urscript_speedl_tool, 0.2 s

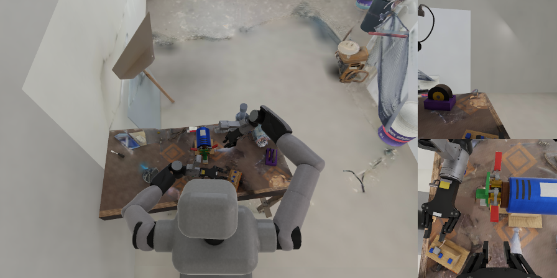R 63 1083 627, -57 82 -8, -11 2 99, 23. L 56 1177 483, 99 11 -9, -9 -6 -99, 27. Camera 1292, -2 85 52, 100 3 0

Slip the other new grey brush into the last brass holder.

speedl(in_tool([0.000, 0.000, 0.000, 0.00, 0.00, 0.00]), a=5) # right
rq_move(176) # right
speedl(in_tool([-0.089, 0.006, 0.085, -0.16, -0.14, 0.20]), a=5) # left
rq_move(156) # left
